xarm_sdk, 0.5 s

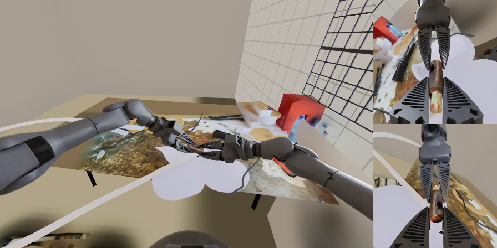R 449 -49 119, 42 83 -37, 87 -26 42, 32. L 462 0 123, 18 -69 -70, -83 28 -49, 33. Base. Camera -119 26 599, 86 0 -50, 0 -100 1
right.set_servo_cartesian([449.2, -49.4, 118.9, 131.7, -56.0, 116.6])
right.set_gripper_position(230)
left.set_servo_cartesian([462.3, -0.3, 123.5, -145.0, -31.2, -128.7])
left.set_gripper_position(233)
base.move(0.0, 0.0, 0.0)

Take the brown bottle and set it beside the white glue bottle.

right.set_servo_cartesian([450.2, -50.0, 118.6, 131.5, -56.0, 116.6])
right.set_gripper_position(441)
left.set_servo_cartesian([461.8, -1.2, 123.4, -145.0, -31.4, -128.7])
left.set_gripper_position(0)
base.move(-0.1, 0.1, 0.0)
